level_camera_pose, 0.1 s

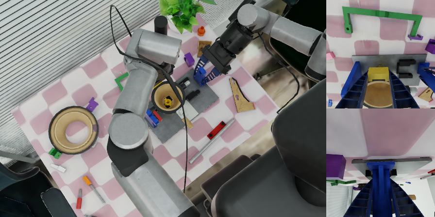R 130 1069 389, -54 71 -45, 64 0 -77, 32. L -22 990 344, 0 100 0, 77 0 63, 38. Camera 1120, 0 97 25, 100 0 0
R533767347446571455564500423032 L495748336500600500577500563038

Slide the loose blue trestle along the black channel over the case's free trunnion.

R533767347446571455564500423000 L494748336499600500577500563000
